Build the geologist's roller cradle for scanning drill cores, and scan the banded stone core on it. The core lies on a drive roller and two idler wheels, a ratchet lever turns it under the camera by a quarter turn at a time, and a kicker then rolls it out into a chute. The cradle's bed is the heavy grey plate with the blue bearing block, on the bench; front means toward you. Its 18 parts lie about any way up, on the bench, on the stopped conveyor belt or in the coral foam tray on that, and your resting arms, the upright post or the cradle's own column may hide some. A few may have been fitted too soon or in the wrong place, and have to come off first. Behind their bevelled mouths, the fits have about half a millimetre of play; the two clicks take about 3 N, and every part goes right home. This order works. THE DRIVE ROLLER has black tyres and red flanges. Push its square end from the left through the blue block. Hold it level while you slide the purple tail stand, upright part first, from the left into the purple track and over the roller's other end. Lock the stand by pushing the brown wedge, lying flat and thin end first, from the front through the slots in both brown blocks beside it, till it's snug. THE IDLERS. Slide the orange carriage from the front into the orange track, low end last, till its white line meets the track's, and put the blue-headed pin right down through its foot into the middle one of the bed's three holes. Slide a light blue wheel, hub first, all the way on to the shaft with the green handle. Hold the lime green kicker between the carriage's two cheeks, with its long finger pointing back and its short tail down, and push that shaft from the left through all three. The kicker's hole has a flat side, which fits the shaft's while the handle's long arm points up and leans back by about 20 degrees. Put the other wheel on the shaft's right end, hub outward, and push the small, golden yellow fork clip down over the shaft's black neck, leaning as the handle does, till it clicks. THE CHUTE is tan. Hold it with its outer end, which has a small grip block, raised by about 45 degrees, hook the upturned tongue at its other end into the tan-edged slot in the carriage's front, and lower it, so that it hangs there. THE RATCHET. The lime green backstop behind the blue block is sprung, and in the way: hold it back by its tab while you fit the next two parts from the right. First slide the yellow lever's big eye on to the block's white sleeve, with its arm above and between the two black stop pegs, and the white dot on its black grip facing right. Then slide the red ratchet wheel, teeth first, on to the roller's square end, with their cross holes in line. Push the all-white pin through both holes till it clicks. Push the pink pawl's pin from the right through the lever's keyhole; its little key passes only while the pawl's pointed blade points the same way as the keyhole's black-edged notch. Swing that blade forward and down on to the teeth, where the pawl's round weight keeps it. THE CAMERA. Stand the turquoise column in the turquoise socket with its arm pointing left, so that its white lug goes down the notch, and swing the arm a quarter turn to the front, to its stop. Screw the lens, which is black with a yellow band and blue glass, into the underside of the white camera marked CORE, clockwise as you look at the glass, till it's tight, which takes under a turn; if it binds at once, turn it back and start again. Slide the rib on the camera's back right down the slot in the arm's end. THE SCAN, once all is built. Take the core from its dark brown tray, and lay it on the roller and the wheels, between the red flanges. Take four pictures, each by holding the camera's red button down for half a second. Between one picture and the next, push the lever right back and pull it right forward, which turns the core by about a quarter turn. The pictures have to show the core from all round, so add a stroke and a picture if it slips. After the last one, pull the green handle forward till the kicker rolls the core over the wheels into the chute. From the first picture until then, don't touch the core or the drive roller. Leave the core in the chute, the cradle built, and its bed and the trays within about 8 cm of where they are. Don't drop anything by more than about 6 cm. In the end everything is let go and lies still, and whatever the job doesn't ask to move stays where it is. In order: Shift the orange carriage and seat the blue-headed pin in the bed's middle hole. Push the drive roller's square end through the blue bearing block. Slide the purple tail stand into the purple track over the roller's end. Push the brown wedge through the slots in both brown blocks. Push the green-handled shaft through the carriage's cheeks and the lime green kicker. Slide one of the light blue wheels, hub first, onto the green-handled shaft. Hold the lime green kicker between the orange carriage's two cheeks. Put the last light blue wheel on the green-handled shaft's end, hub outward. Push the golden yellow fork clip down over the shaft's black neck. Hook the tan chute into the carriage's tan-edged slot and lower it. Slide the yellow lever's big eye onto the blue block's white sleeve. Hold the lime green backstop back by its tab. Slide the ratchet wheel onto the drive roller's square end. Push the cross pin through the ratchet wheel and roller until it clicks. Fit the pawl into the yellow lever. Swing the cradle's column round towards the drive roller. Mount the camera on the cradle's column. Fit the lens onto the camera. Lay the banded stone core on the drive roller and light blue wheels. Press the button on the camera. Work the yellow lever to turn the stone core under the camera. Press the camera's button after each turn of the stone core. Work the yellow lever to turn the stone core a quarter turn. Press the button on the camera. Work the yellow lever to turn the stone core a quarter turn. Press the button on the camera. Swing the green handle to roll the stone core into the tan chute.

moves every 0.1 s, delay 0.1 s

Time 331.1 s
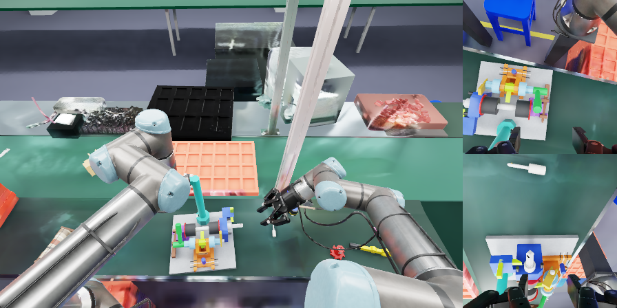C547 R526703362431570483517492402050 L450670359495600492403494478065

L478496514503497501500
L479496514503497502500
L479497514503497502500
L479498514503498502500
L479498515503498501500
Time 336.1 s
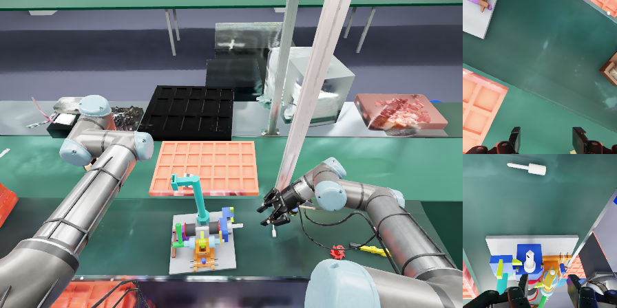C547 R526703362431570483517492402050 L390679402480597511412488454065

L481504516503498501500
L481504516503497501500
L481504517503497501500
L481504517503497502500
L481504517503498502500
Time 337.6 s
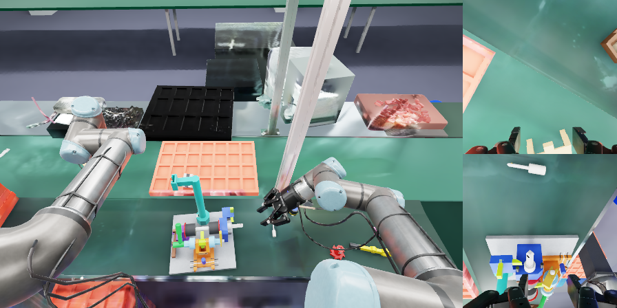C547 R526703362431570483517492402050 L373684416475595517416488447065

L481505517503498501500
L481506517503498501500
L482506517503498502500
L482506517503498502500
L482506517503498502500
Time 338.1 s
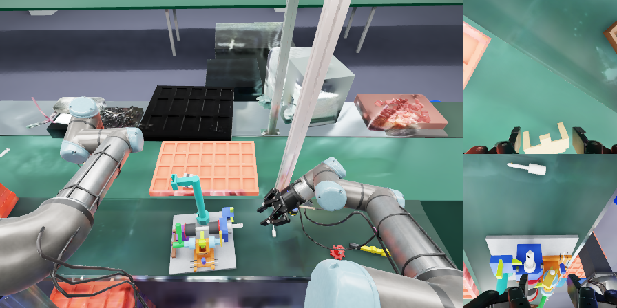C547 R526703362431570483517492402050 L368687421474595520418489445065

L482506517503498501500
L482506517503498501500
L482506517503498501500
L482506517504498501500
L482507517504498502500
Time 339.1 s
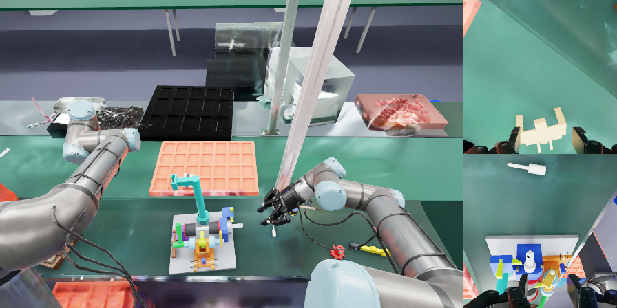C547 R526703362431570483517492402050 L358692430470592524420490441065

L483508517504498501500
L483507517504498501500
L483508517504498502500
L483508517504498502500
L483509517504498502500
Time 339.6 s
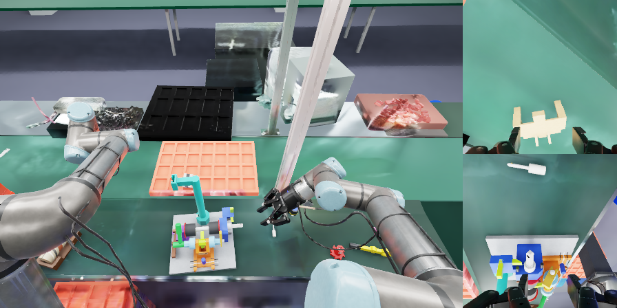C547 R526703362431570483517492402050 L353695435468591527422491439065

L484509517504498502500
L484509517504498502500
L484509517504498501500
L484509517504498501500
L484509517504498501500
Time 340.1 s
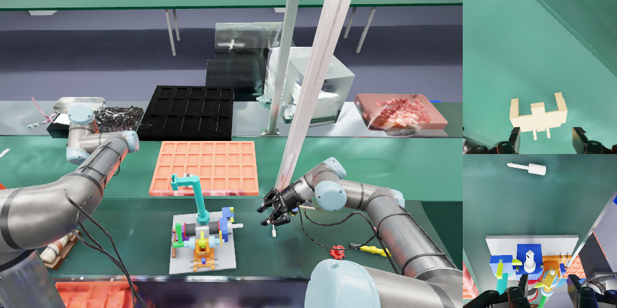C547 R526703362431570483517492402050 L348699440466589530423492436065

L484510517504498502500
L484510517504498502500
L484510517504498502500
L485511517504498502500
L485511517504498502500
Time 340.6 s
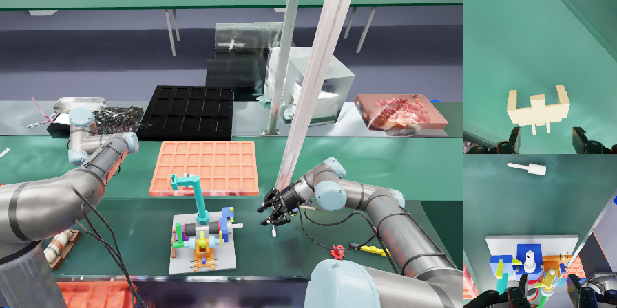C547 R526703362431570483517492402050 L344702445464588532425493435065

L485511517504499502500
L485511517504499502500
L485510517504499501500
L485510517504498501500
L485510517504498501500
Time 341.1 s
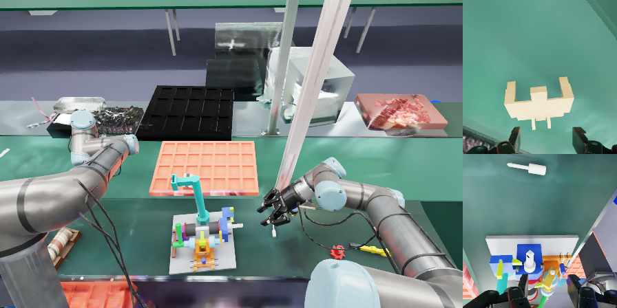C547 R526703362431570483517492402050 L339706450462586535426494433065

L485510517504498502500
L484511517504498502500
L484511517504498502500
L484511517504498502500
L485511517504498502500
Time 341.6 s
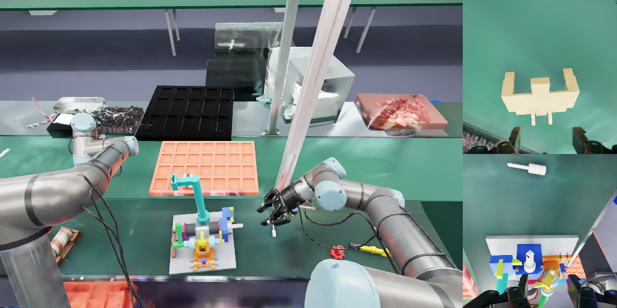C547 R526703362431570483517492402050 L335710455460583538427496432065

L485510517504498501500
L488507513504499501500
L489507512503499501500
L489506512503499501500
L490506512503499501500
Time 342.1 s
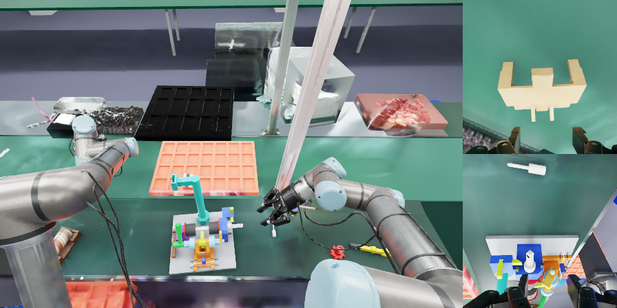C547 R526703362431570483517492402050 L332713458458582540428497431065

L490506511503499501500
L490506511503499501500
L491505510
L491505509
L492504508502499501500
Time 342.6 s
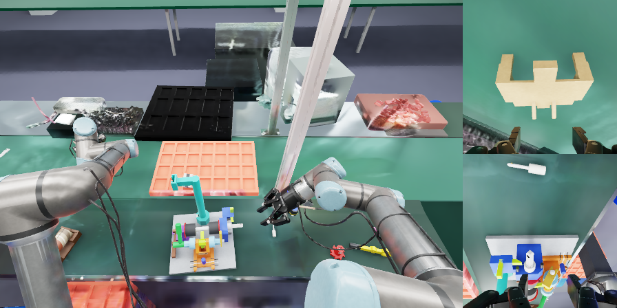C547 R526703362431570483517492402050 L329715462457580542429498430065

L492504507
L493503507
L494502506502499501500
L494502505
L495501505
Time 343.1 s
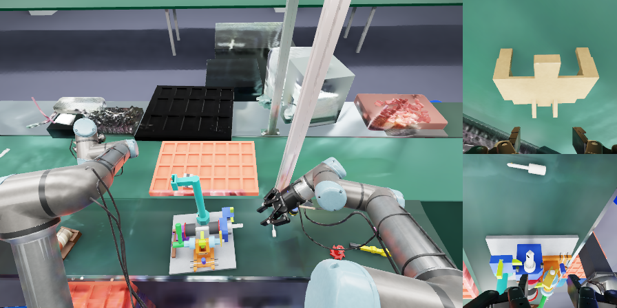C547 R526703362431570483517492402050 L327716463456579542429499430065

L495501504
L495501504
L495501504
L496501504501500500500
L496500503
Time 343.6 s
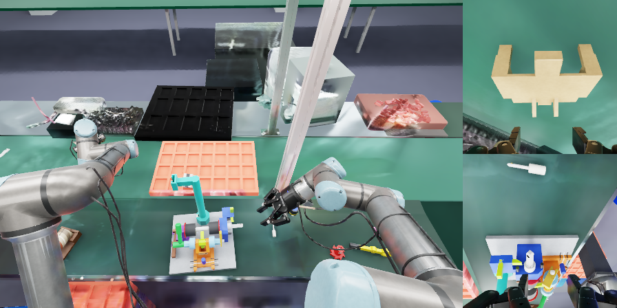C547 R526703362431570483517492402050 L326717465456579543429499429065

L496500503502500500500
L496500503
L496500503
L496500503
L496500503
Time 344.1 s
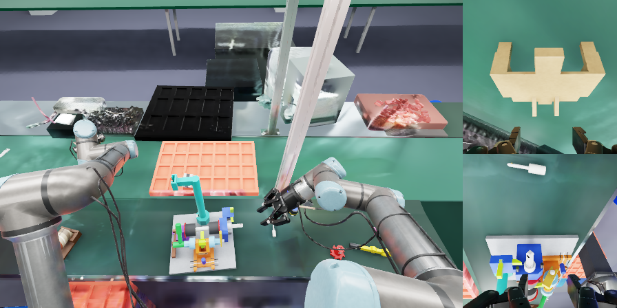C547 R526703362431570483517492402050 L325718465456579544429500429065

L496500503501499501500
L497500503
L497500503
L498499502
L499499502
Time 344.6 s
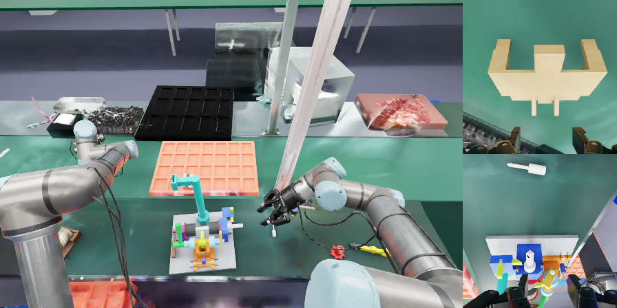C547 R526703362431570483517492402050 L325718466455578544430500429065

L499499501
L499499501
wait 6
L500506500
L499511500
L499513499
L499517499
L499518499
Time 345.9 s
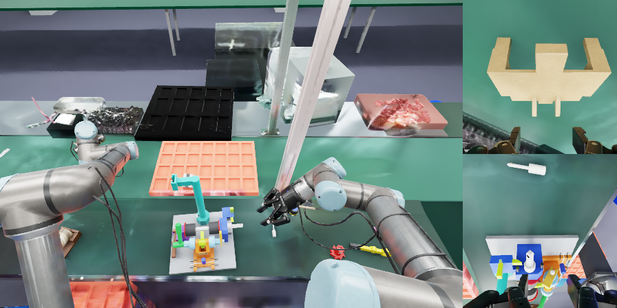C547 R526703362431570483517492402050 L324721466455578544430500429065

L499518499
L499515499
L499514500
L498513500
L498513501
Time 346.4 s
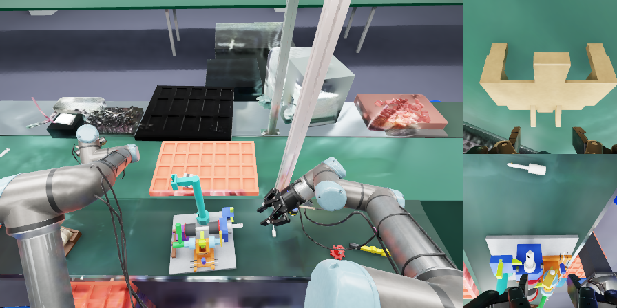C547 R526703362431570483517492402050 L324725466455578544430500429065

L498511501
L498510502
L497509503
L497508503
L497507503
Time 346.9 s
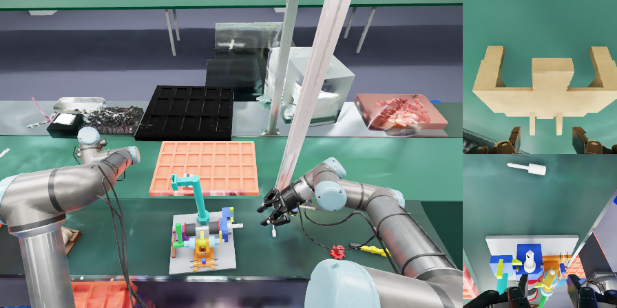C547 R526703362431570483517492402050 L323728467455578544430500429065

L497506503
L497506503
L497505502
L498505502
L498504502
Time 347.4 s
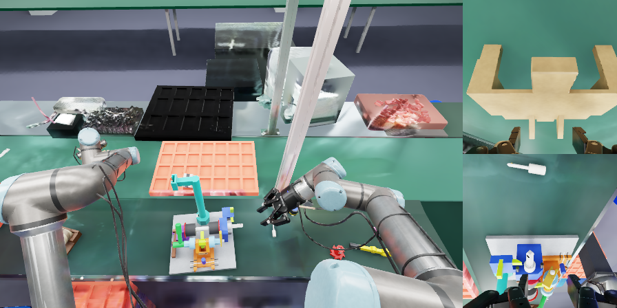C547 R526703362431570483517492402050 L322730468455578544430500429065

L498504502
L498504502
L498503502
L498503502
L498503502
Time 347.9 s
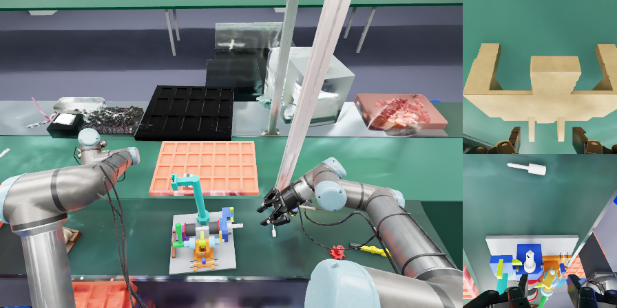C547 R526703362431570483517492402050 L322731468455578544430500429065

L498503502
L498504501
L498504501
L498504501
L498503502
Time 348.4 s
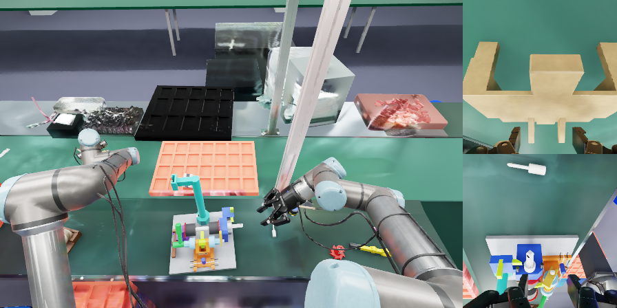C547 R526703362431570483517492402050 L321732469455578544430500429065

L499503501
L499502501
L500501500499500500460
L500501500500500500460
L500500500499500500460
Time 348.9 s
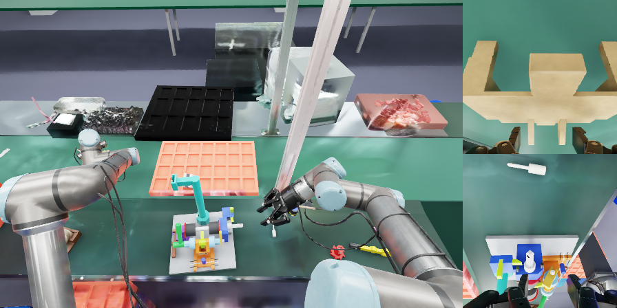C547 R526703362431570483517492402050 L321732469455578544430500429057

hold
L500500500500500500460
L500500500500500500460
L500500500500500500460
L500500500500500500460
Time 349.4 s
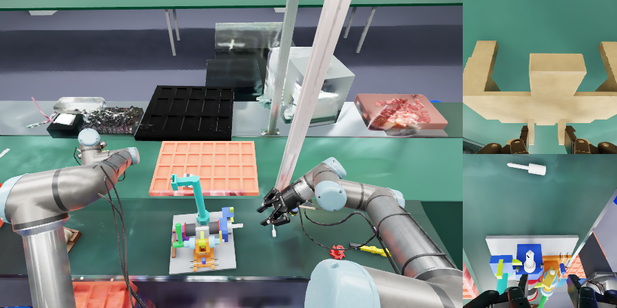C547 R526703362431570483517492402050 L321732469455578544430500429044

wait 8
R497498499 L501495499
R495496498 L502489497
R492494497 L504483496
R490492497501500501500 L505478495500500499490
R491493497 L505478496
R492494497 L507482493500499498490
R492495497 L510485489500499497490
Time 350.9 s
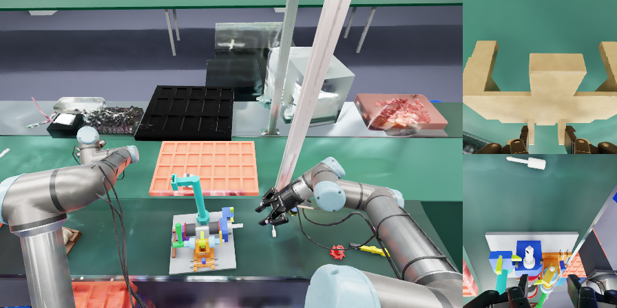C547 R524701362430570483517493402050 L322728468456578543430500429044

R493495497 L513488486500499496490
R493495497 L515489484500499495490
R493495497 L516490483500499495490
R493495497500501501500 L517490483500499495490
R493496498 L517490482500499495490
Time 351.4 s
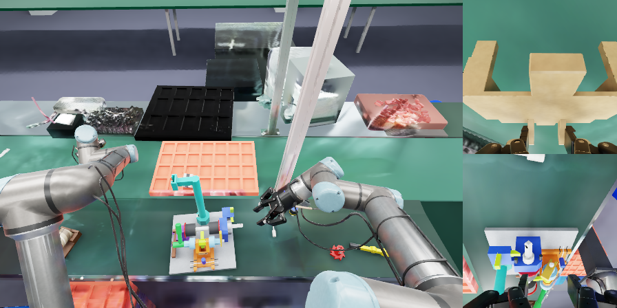C547 R522699361430569483517493402050 L326725463458580543431503428044

R494496498 L516491483500499495490
R494496498 L516491482500499495490
R494496498 L516491482500499495490
R494496498 L517491482500499495490
R494495497 L517491482500499495490
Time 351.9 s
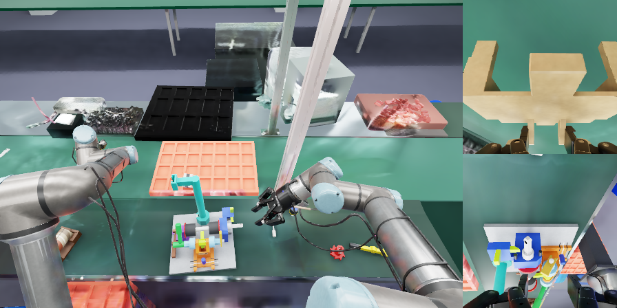C547 R521698360429569484516493402050 L331723458462582542432506427044

R494495497501500501500 L517492482500499495490
R494495497 L517492482500499494490
R493496497 L517492482500499494490
R493496498 L517492481500499494490
R494497498 L514493485500499496490
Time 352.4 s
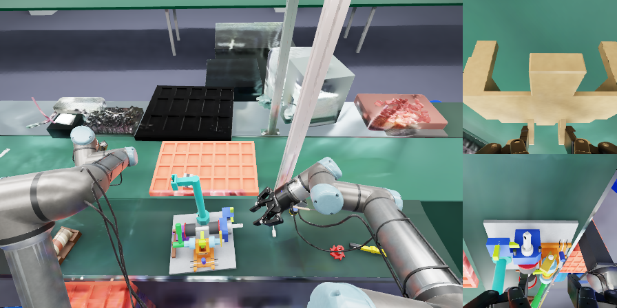C547 R519697360429569484516494401050 L336721453466585542433510426044

R495496498 L514493485500499496490
R495496498 L514493485500499496490
R495496498500501501500 L515492484500499496490
R494496498 L516492483499499495490
R494496498 L516492482499499495490
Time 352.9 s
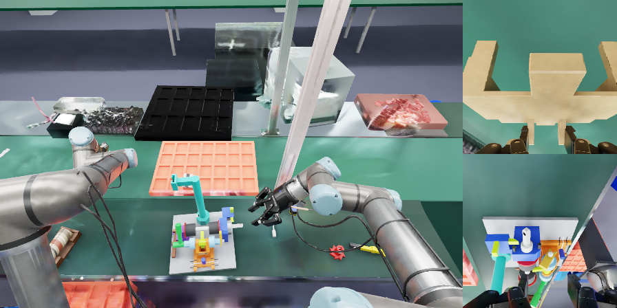C547 R517696359428568485516494401050 L340720448470586541435513425044

R494496498 L517492482499499495490
R494495498 L517492482500498495490
R493495498 L517492482500498495490
R495496498 L514493485500499496490
R495496498 L514493485500499496490
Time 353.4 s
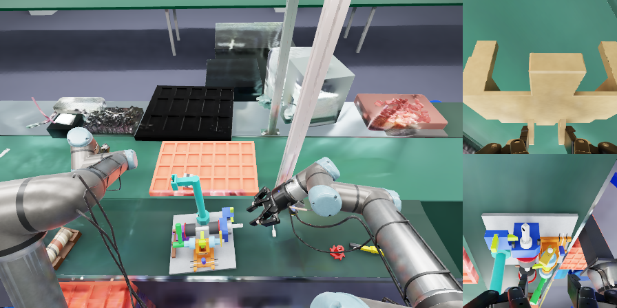C547 R516695358428568485515494401050 L345718443474588540436515424044

R495496498500500501500 L514493485500499496490
R494496498 L515493484500499495490
R494495498 L516493483499499495490
R494495498 L516492482499499495490
R494495498 L516492481499499495490
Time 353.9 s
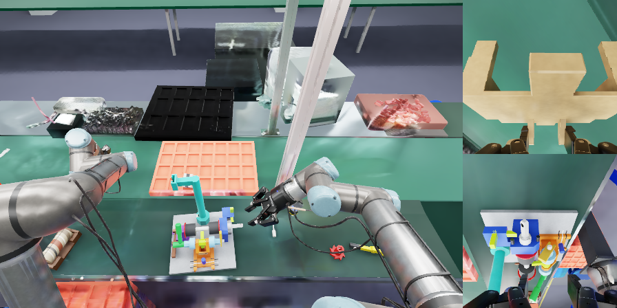C547 R514693358428567485515494401050 L350716438477589539438518424044

R494495498501500501500 L517492481499499495490
R494495498 L517492481500498495490
R495496499 L514493485500499496490
R495496498 L514494485500499496490
R494496498 L514494485500499496490
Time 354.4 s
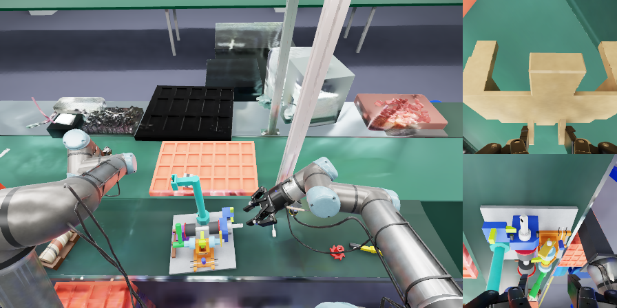C547 R513692357427567485515495401050 L354715433481590539440520423044

R494496498 L515493484499499495490
R494496498500501501500 L516493483499499495490
R494496498 L516492482499498495490
R494496498 L517492482499498495490
R494496498 L517492481499498495490
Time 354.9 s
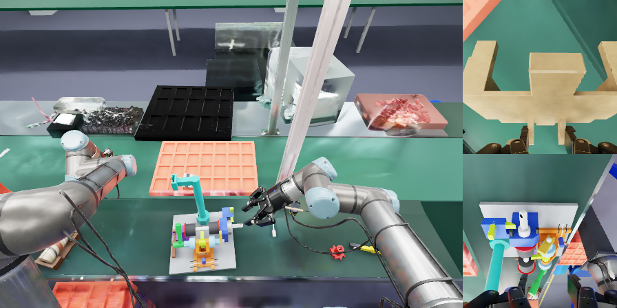C547 R511691357427566486515495401050 L358713429485591538442522422044

R494495497 L517492481499499495490
R495496498 L513494485500499496490
R495496498 L513494485500499496490
R495496498 L514494485500499496490
R494496498501500501500 L515493484499499495490
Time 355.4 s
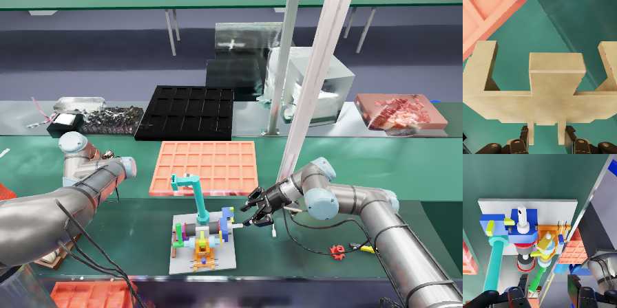C547 R510690356426566486514495401050 L363712424489592537444525421044

R494495498 L516493483499499495490
R494495498 L517493482499499495490
R494496498 L517493481499499495490
R494496498 L517492481499498495490
R494496498 L517492481499498495490
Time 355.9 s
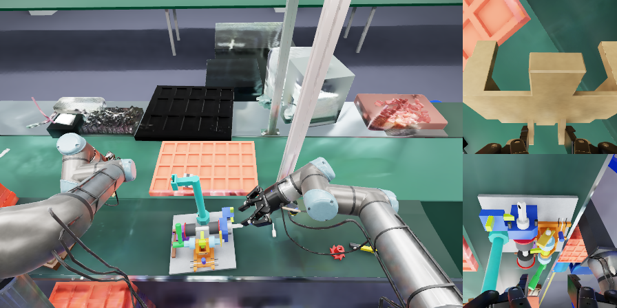C547 R508689356426566486515496401050 L368710419493593536446527420044

R495496498 L514493485500499496490
R495496498500500501500 L514494485500499496490
R494496498 L514494485499499496490
R494496498 L515494484499499495490
R494495498 L516493482499499495490
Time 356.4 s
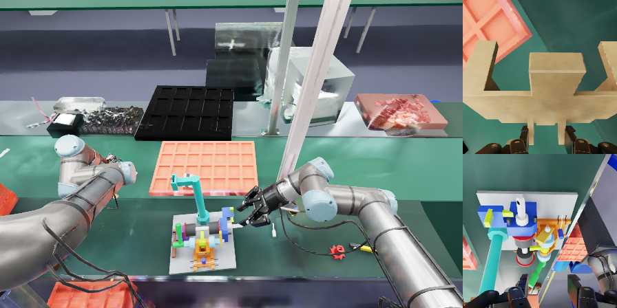C547 R507688355425565486514496401050 L372708414497594535448528419044

R494495498 L516493482499498495490
R494495498500501501500 L516493481499498495490
R494495498 L517493481499498495490
R494495499 L517493481499499495490
R495496498 L514494485499499496490
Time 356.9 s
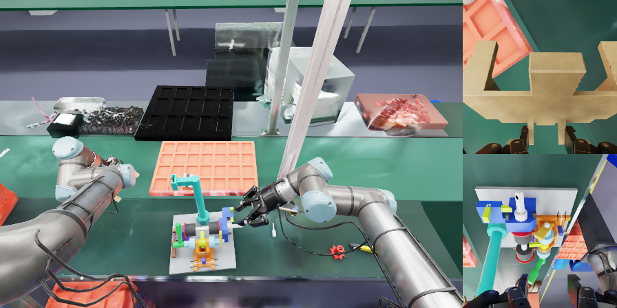C547 R505686354425565487514496401050 L377707409500594534451530418044

R495496498 L514494485499499496490
R495496498 L514494485499499496490
R494496498 L515493484499499496490
R494496498501500501500 L516493482499499495490
R494495498 L516493482499498495490
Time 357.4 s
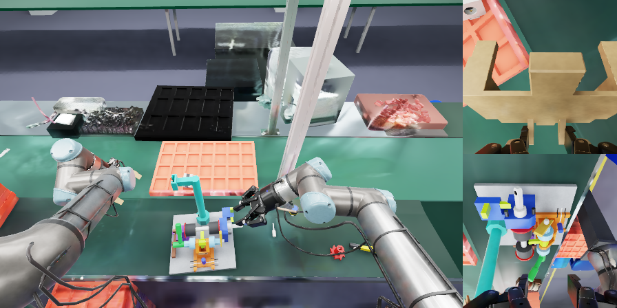C547 R504685354425565487514496401050 L381705405504594533453531417044

R494495498 L517493481499498495490
R494496498 L517493481499498495490
R494496498 L517493481499498495490
R495497498 L514494485499499496490
R495496498 L514494485499499496490
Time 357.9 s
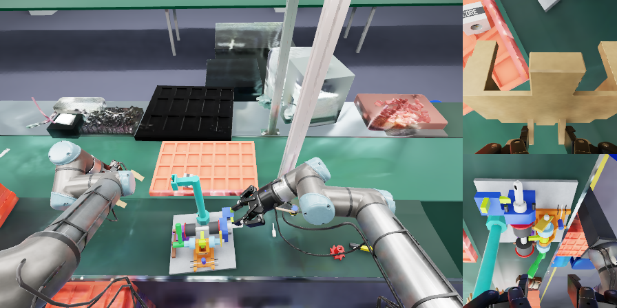C547 R502684353424564487514497401050 L386703400508594532456533416044

R494496498500500501500 L514494485499499496490
R494496498 L515494484499499495490
R494495498 L516494482499499495490
R494495498 L517494482499499495490
R494495498 L517494481498498495490
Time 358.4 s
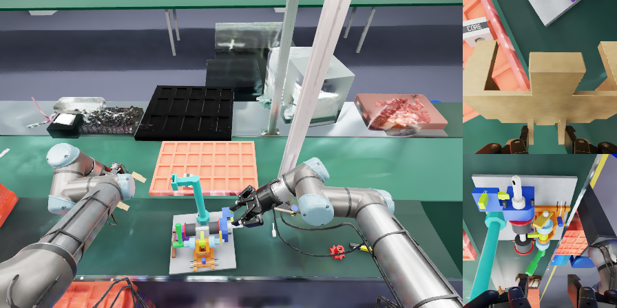C547 R500683353424563487514497401050 L391702395512594532459534415044

R494495498500501501500 L518494481498498495490
R494495498 L518494481498498495490
R495495499 L514495485499499496490
R495496498 L514495485499499495490
R495496498 L514495485499499495490
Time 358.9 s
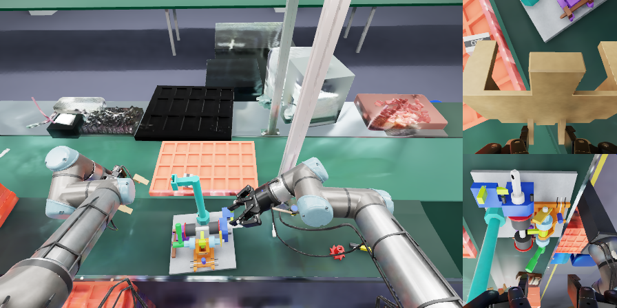C547 R499682352423563488513497401050 L395700390516594530462534414044

R494496498 L516495484499499495490
R494496498501500501500 L517494483498498495490
R494496498 L518494482498498495490
R494495498 L518494482498498495490
R494496497 L518494482498498495490
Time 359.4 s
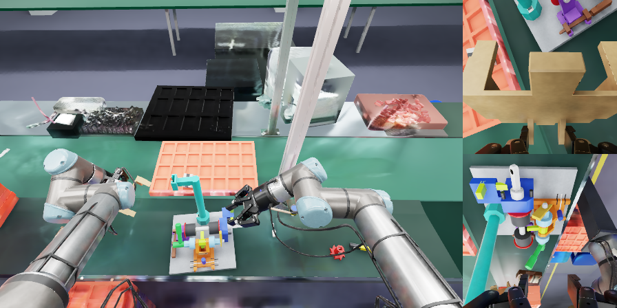C547 R497680352423562488513497401050 L401699385521593529465535413044

R494496497 L518494481498498495490
R495496498 L514495485499499496490
R495496498 L514496485499499495490
R495496498 L515496485499499495490
R494496498500500501500 L516496484498499495490
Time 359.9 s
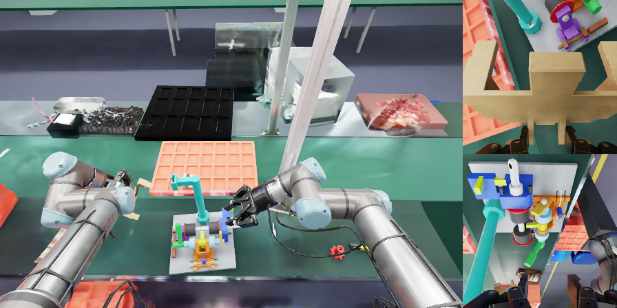C547 R496680351423562488513497401050 L405698381524593528468535412044

R494495498 L517495483498498495490
R494495498 L518495483498498494490
R494495498 L518495482498498494490
R494495498 L519495482498498494490
R494494498501500501500 L519495482498498494490
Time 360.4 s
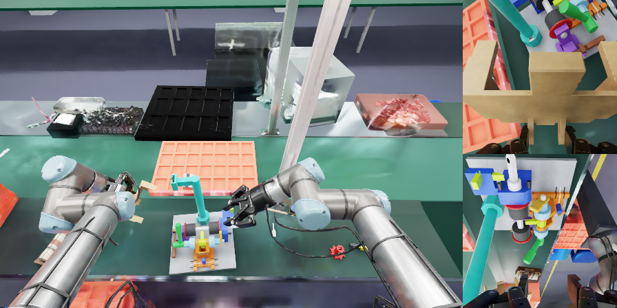C547 R494678350422562488513497401050 L410696376529592527471535411044

R495495499 L515496486498499496490
R495495499 L515497486498499496490
R495496499 L515497486498499495490
R494496498 L517497485498498495490
R494495498500501501500 L518496484497498494490
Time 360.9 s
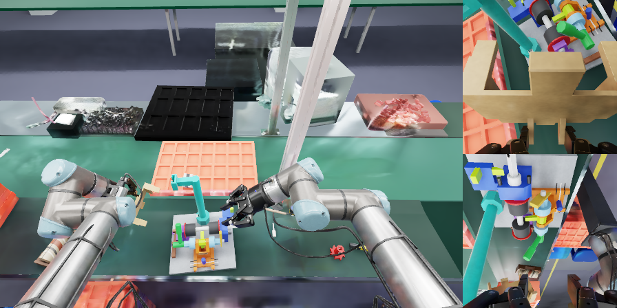C547 R493677350422561489513498401050 L415696372533591526474535410044

R494495498 L519496483497498494490
R494495498 L519496483497498494490
R494496498 L520496482497498494490
R494496497 L520497482498498494490
R495497498 L516497486498498495490
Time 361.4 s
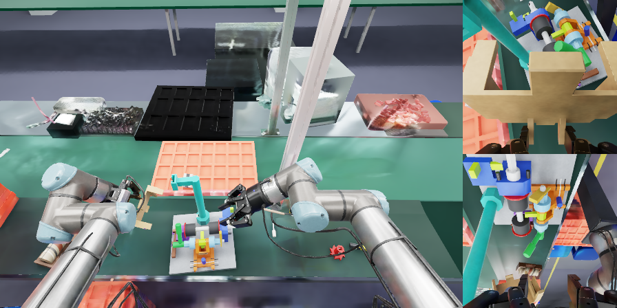C547 R491676349421561489512498401050 L421695368538589524478534408044

R495496498 L516498486498498495490
R495496498 L516498487498498495490
R494495498500500501500 L518498486497498495490
R494495498 L519498485497498494490
R494495498 L520498484497498494490
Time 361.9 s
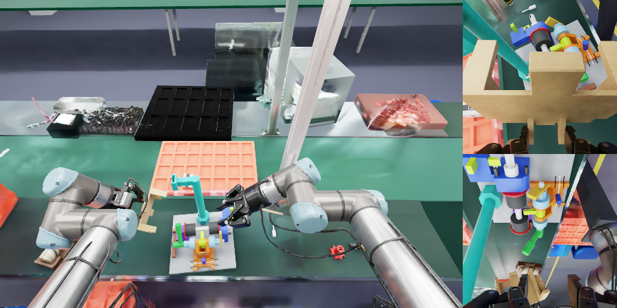C547 R490675349421560489512498401050 L426694364542588523482533407044

R494495498 L521498484497498494490
R494495498501500501500 L521498484497498494490
R494494498 L521498484497498493490
R495495499 L516498487497498495490
R495496498 L517499488497498494490
